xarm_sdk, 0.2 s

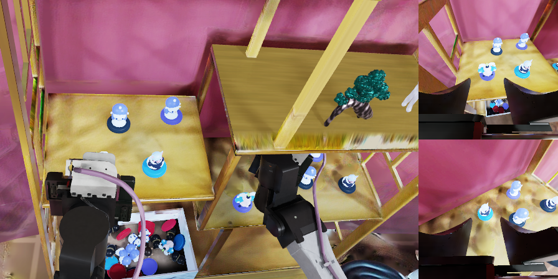R 406 -224 368, 83 -49 -26, -51 -86 0, 59. L 285 186 510, 99 -9 -11, -9 -100 1, 71. Camera -93 195 1158, 55 -26 -79, -15 -96 22
right.set_servo_cartesian([405.8, -224.4, 367.6, -179.8, -74.9, -30.6])
right.set_gripper_position(580)
left.set_servo_cartesian([285.5, 186.4, 510.2, 177.1, -83.9, -2.5])
left.set_gripper_position(698)

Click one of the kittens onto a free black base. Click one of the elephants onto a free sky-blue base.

right.set_servo_cartesian([406.9, -219.5, 363.1, -182.4, -74.2, -27.8])
right.set_gripper_position(586)
left.set_servo_cartesian([285.1, 186.9, 510.1, 177.3, -83.8, -2.5])
left.set_gripper_position(704)
